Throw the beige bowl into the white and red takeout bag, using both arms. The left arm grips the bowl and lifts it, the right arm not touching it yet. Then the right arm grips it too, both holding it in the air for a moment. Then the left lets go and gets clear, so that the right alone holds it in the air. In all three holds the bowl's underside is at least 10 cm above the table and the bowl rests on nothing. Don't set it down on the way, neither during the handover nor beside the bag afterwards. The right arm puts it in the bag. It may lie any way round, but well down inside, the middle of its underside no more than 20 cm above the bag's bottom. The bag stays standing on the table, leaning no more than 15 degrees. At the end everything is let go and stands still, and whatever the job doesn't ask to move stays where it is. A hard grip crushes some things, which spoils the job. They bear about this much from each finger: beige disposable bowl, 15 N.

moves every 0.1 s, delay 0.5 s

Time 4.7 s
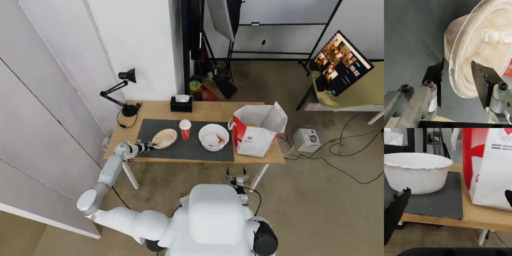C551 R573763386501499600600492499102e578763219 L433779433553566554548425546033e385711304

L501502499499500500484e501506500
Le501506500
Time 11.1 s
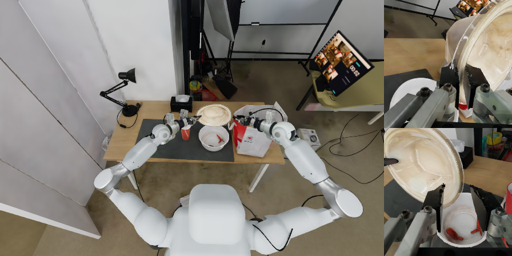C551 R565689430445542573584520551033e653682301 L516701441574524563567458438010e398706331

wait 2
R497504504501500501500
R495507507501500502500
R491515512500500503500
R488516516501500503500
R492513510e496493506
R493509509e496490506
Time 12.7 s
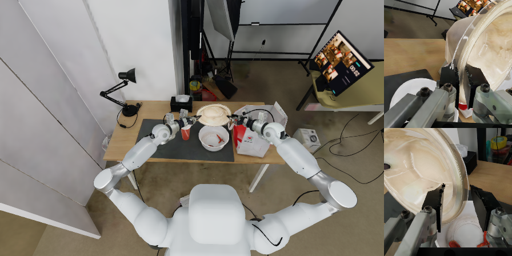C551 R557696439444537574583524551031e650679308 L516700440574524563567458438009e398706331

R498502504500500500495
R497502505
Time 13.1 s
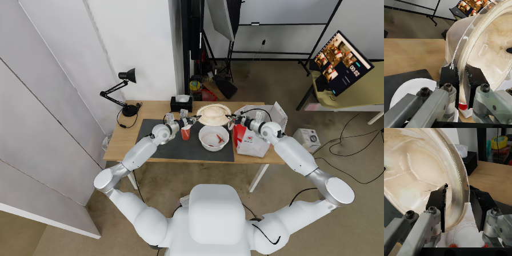C551 R555698442444537574583524551025e649677310 L516700440574524563567458438009e398706331

R501501501500500500492
R501501501500500500493
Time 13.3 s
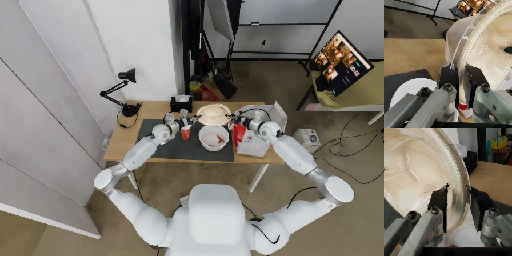C551 R555698443444537574582524551023e648676311 L516700440574524563567458438009e398706331

R501501500500500500495
hold
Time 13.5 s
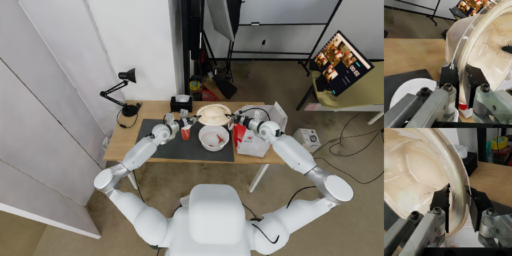C551 R554698443443537574582524551019e648676312 L516700440574524563567458438009e398706331

hold
R500500500500500500506
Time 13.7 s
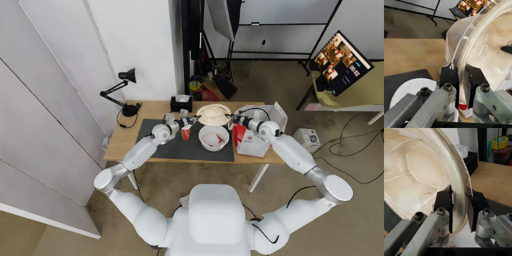C551 R554698443443537574582524551014e648676312 L516700440574523563567458438009e398706331

hold
hold
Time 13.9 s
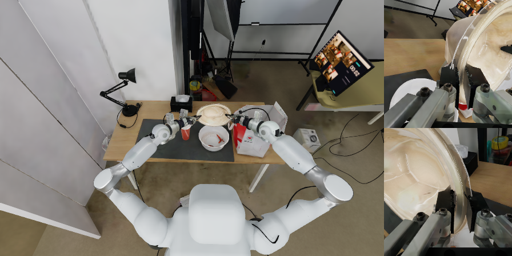C551 R554698443443537574582524551014e648676312 L516700440574523563567458438009e398706331

hold
hold
hold
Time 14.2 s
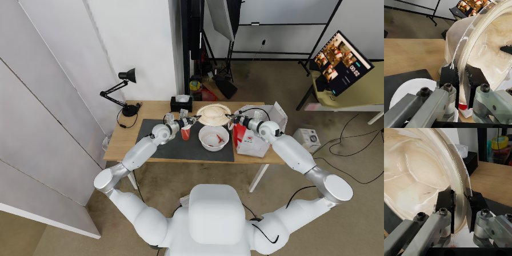C551 R554698443443537574582524551013e648676312 L516700440574523563567458438009e398706331

L500500500501500500531
L500500500501500500531
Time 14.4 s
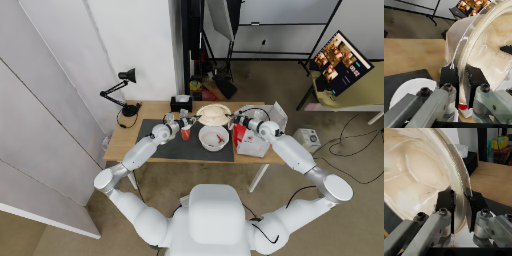C551 R554698443443537574582524551013e648676312 L516700440574523563567458438009e398706331

L494500496500500500522e494492493
Re498492498 L490499491500500500506e490490488
R507499502502500499500e500493496 L482494486
R512498503503499498500 L480493481
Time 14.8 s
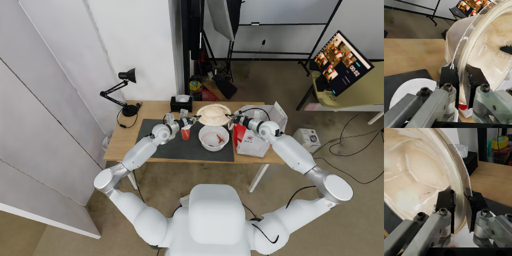C551 R554699443443537574582524551013e648676312 L516700440574523564567459438018e398706331

R522496506505500498500 L477493482
R530494508507500498500 L479492483
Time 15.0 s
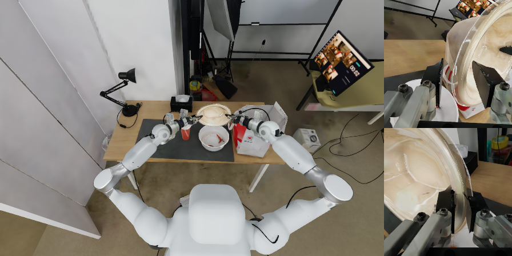C551 R554699443443537574582524551013e648676312 L515700440574523563566458438039e397705330

R532492509507500497500 L481494485
R534492511507501496500 L484494487
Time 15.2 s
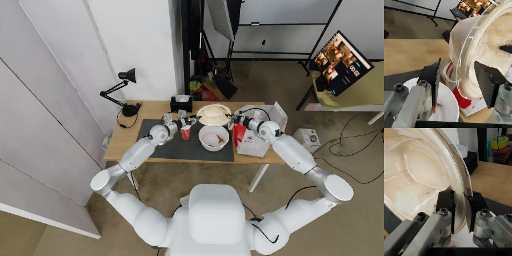C551 R555698443443537574582523552013e648675311 L511699437574523564567458438040e394703326

R533490511507501496500 L487496489
R534490511506501495500 L488496491
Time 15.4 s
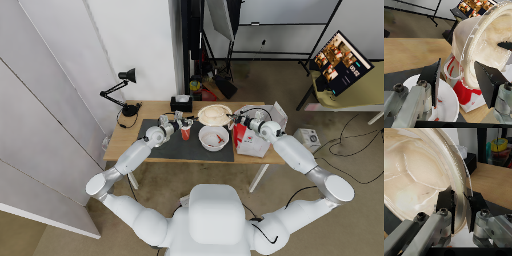C551 R559698444443535574582519553013e649675310 L506698434574523564567459438040e391703321

R533489511506502495500 L489497492
R533487511507502495500 L491497493e495492489
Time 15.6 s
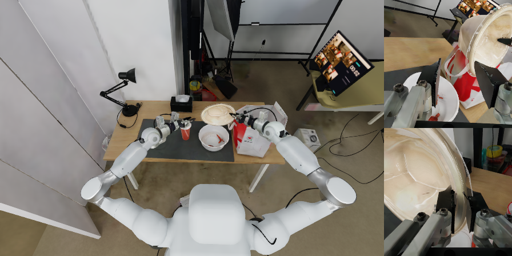C551 R565697446444533576582515555013e650676308 L501697431573523564567459438040e389702317

R532488511506502494500 L493497495e496492490
R532488512505503493500 L493498496
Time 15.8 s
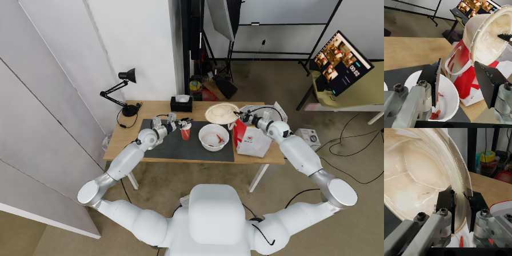C551 R571695448445531578583509555013e650677307 L498696429573523564567459438040e387701313

R531487512505502492500 L494499496
R530487512504502492500 L495499496
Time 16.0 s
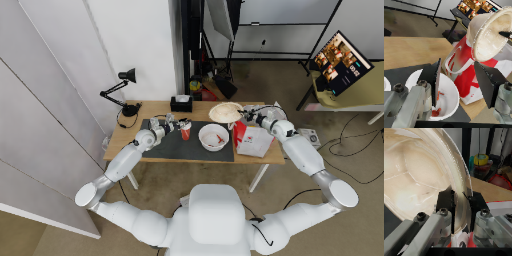C551 R578693450447530579584503555013e651677305 L496696427574523564567459438040e386700311

R531487513503503491500e498498504 L498499497
R529487512503503491500e497498505
